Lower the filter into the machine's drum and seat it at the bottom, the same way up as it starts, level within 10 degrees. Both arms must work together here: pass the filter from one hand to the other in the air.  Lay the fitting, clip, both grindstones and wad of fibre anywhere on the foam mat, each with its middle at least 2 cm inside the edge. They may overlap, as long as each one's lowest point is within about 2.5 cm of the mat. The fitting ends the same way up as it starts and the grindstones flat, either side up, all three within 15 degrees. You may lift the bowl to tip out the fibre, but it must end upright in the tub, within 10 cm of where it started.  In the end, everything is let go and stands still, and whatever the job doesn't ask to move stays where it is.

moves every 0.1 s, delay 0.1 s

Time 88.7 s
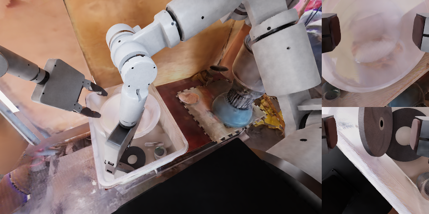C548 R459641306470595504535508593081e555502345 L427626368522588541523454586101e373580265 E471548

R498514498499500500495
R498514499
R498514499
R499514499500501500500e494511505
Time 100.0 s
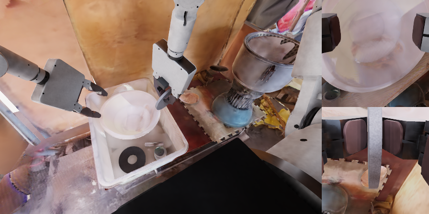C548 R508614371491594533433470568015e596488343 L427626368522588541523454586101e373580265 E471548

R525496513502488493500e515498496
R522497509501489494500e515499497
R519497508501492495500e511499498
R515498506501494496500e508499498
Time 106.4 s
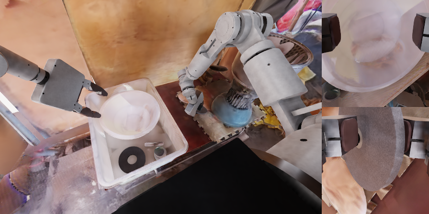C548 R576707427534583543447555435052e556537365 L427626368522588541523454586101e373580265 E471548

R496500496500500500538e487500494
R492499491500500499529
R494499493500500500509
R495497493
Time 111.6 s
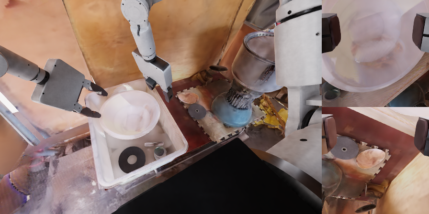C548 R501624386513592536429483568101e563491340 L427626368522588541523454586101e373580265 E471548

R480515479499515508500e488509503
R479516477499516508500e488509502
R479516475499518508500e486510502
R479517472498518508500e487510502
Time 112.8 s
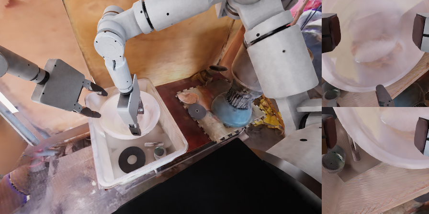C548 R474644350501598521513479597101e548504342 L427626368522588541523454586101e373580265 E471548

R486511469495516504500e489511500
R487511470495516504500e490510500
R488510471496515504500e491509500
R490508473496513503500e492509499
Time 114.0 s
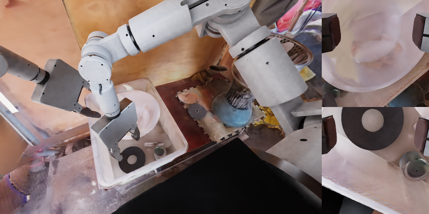C548 R463652323497600508560496580101e538514342 L427626368522588541523454586101e373580265 E471548

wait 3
R498530503500501500500e493515505
R498586505e479544508
R503595501e477549507
R507548496e490525503
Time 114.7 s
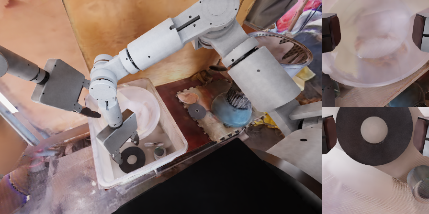C548 R461673325496600508561496579101e534522343 L427626368522588541523454586101e373580265 E471548

R504510497
hold
hold
hold
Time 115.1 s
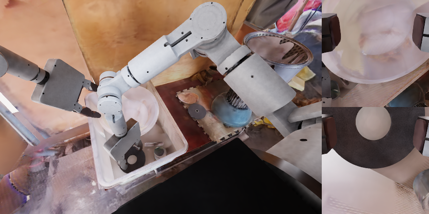C548 R464682324498600507560496580101e531528344 L427626368522588541523454586101e373580265 E471548

hold
hold
R499502501499500500460
R498505502499500500460
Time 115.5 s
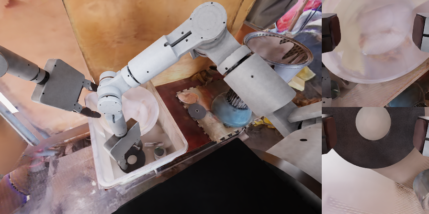C548 R463681324498600507560496580081e531528344 L427626368522588541523454586101e373580265 E471548

R498505502
R500505500e496493493
R500504501e495490491
R500503503
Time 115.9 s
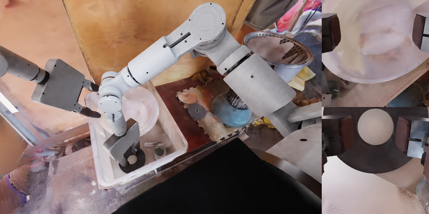C548 R462683324497600506561497579061e531529343 L427626368522588541523454586101e373580265 E471548

R500503501
R500503500500499500460
R500503500500499500460
R500503500e497495494
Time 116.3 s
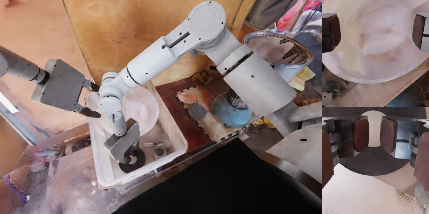C548 R462684325497600507561497580021e530527342 L427626368522588541523454586101e373580265 E471548

R500503500e497493493
R501502502
R501502501
R500503500
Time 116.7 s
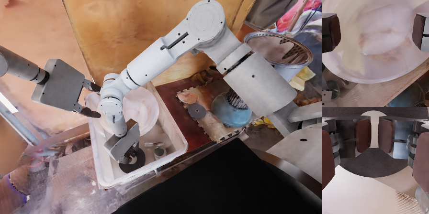C548 R462685325497600507560497580021e529527340 L427626368522588541523454586101e373580265 E471548

R500503500
R500502500
R500502500e497496495
R500503500e497496494
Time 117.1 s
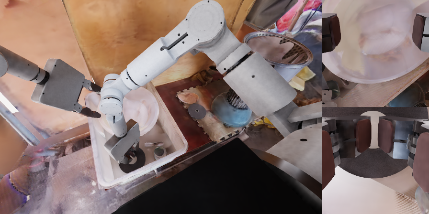C548 R462686325497600506560497580021e528527340 L427626368522588541523454586101e373580265 E471548

R501502501
hold
R501501500
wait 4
R500503500
R500504500
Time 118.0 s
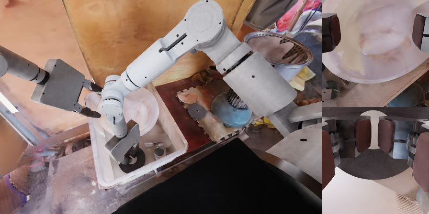C548 R462687325497600507560497580021e528526339 L427626368522588541523454586101e373580265 E471548

R500504500
R500504500
R500504500
R500503500
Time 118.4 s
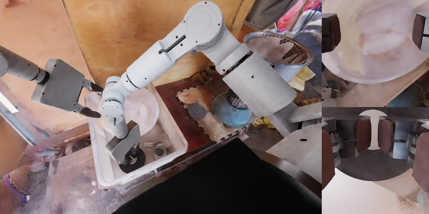C548 R462688325497600507560497580021e527527339 L427626368522588541523454586101e373580265 E471548

R500502500e497497495
R500502500e497497495
R500502501
R500503500
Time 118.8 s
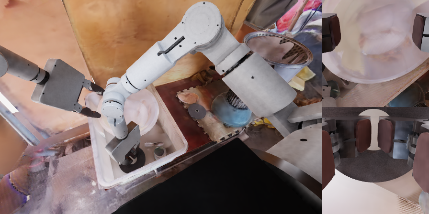C548 R462690325497600506560497580021e526527338 L427626368522588541523454586101e373580265 E471548

R500503500
R500503501
R499503501
R499504500
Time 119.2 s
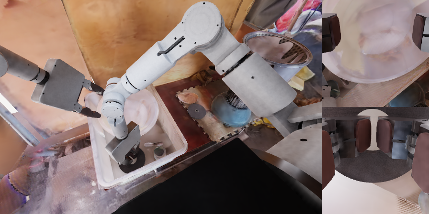C548 R462690325497600506560497580020e526527338 L427626368522588541523454586101e373580266 E471548

R499503501
R500504501 B500500507
R500504500 B500500508
R500504500 B500500509
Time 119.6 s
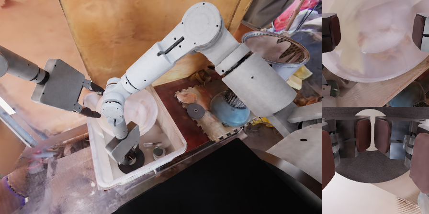C548 R461690325497600506560497580019e526527338 L427626368522588541523454586101e373580265 E471548

R500500500 B500500500
R500500500 B500500500
R501496500
R500495500
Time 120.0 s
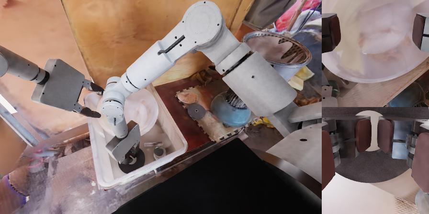C548 R462689326497600507560496580021e527526338 L427626368522588541523454586101e373580265 E471548

hold
hold
hold
R500500499500500500491
R500500498500500501491
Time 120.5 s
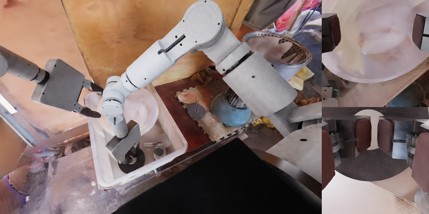C548 R462688326497600507560496580017e527526338 L427626368522588541523454586101e373580265 E471548

R500500498
R500500498
R499500498
R499499498
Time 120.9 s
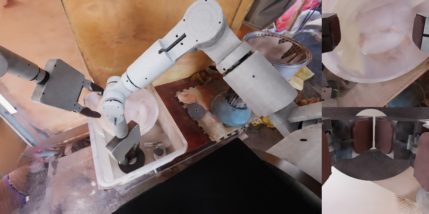C548 R462688325496600507560497580011e527525338 L427626368522588541523454586101e373580265 E471548

R500499497
R500500498
hold
hold
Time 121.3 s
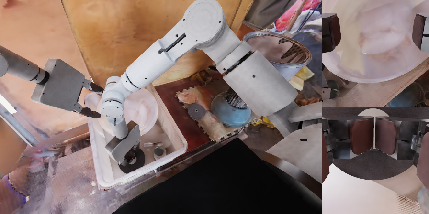C548 R462688325496600507560497580011e527525338 L427626368522588541523454586101e373580265 E471548

hold
hold
R500500499500500500505
hold
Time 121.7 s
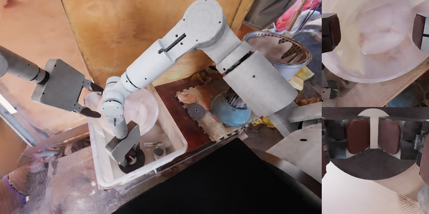C548 R462688325496600507560497580012e527525338 L427626368522588541523454586101e373580265 E471548

hold
R500500500500500500505
hold
hold
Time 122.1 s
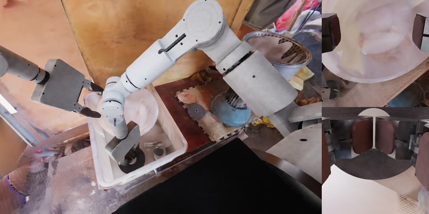C548 R462688325496600507560497580012e527525337 L427626368522588541523454586101e373580265 E471548

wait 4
R500501499500500500512
R500501499500500500512
R501501499
hold
hold
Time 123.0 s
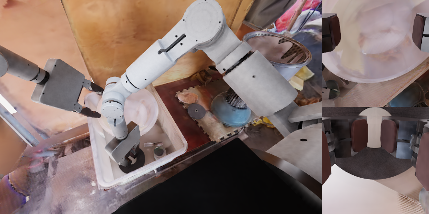C548 R462688324496600507560497580023e527525337 L427626368522588541523454586101e373580265 E471548

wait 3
R501499500500500500494
R501499501500500500494
hold
R500501500
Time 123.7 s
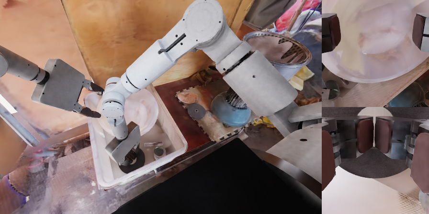C548 R462688324496600507560497580017e527525337 L427626368522588541523454586101e373580265 E471548

R500502500
R500502500
R500502500
R500503500
R500503500
R500503500
R500503500
R500502500
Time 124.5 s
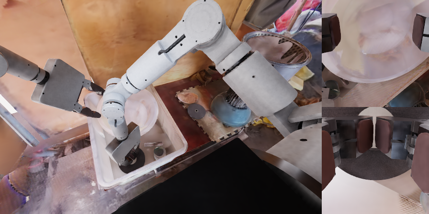C548 R462689324496600507560497580017e526526337 L427626368522588541523454586101e373580265 E471548

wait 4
R500501501
R500501502
hold
R499501501
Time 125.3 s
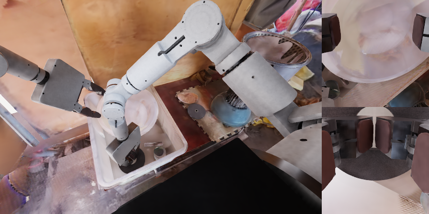C548 R462690324496600506560497580017e526526337 L427626368522588541523454586101e373580265 E471548

R499502501
R500503501
hold
R500501500
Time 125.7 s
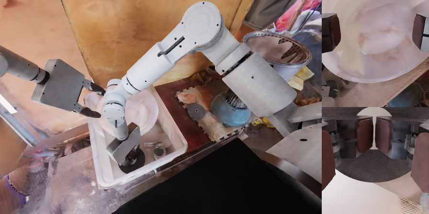C548 R462690324496600507560497580017e526527338 L427626368522588541523454586101e373580265 E471548

R500502500
R500503500
R500502501
R499502501
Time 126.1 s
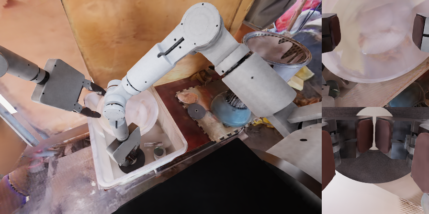C548 R462691324496600506560497580017e526527338 L427626368522588541523454586101e373580265 E471548

Re498498496
Re498497496
R500500500
R500500500
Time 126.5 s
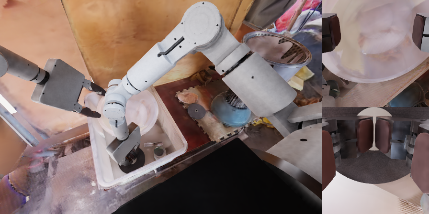C548 R462691325496600506560497580018e526527337 L427626368522588541523454586101e373580265 E471548

hold
hold
hold
R500501500500500500521
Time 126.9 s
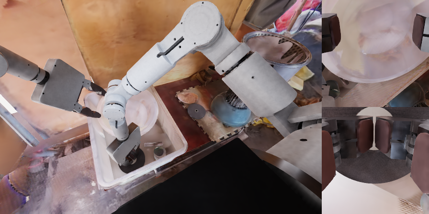C548 R462691324496600507560497580018e526526337 L427626368522588541523454586101e373580265 E471548

R500501500500500500521
R500501500500500500537
R500501500500500500534
R500501500500500500527
